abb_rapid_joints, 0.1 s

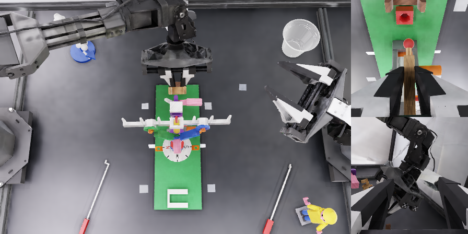R joints 16 -32 75 -131 69 134, 70 -184 279, 48 85 21, 83 -51 20, 45. L joints 23 34 -20 -22 86 -63, 116 -6 122, -41 -2 -91, 1 -100 2, 11. Camera -156 -7 800, 29 1 -96, -1 -100 -1
T_ROB_R: MoveAbsJ [16.4,-32.2,74.8,-131.4,68.9,133.7], vmax, fine, tool0;
T_ROB_R: g_MoveTo 45.2;
T_ROB_L: MoveAbsJ [23.1,33.6,-20.5,-22.4,85.9,-63.1], vmax, fine, tool0;
T_ROB_L: g_MoveTo 10.7;

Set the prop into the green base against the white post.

T_ROB_R: g_MoveTo 46.0;
T_ROB_L: MoveAbsJ [21.7,34.4,-16.5,-22.8,82.2,-62.2], vmax, fine, tool0;
T_ROB_L: g_MoveTo 0.0;
